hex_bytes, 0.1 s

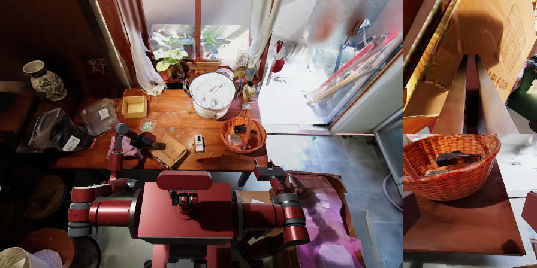R 385 1219 530, -10 46 88, 99 14 4, 91. L -277 1272 651, 65 76 -4, 76 -65 -4, 0. Camera 1350, 1 86 51, 100 -1 0

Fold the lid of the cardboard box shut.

8008008008008008000147FE8067FB7FF805807FFF
